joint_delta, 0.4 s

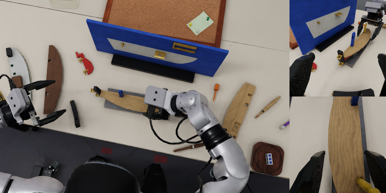R joints -60 -45 57 10 32 22 54, 295 -21 53, -1 71 -70, 100 1 0, 54. L joints -31 104 -82 -3 -93 -53 -51, 244 216 160, 59 -78 -21, -80 -60 0, 81. Camera 82 -54 940, 26 5 -96, 20 -98 0

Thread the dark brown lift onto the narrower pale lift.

R499480491488507499510501 L500500500500500500500501
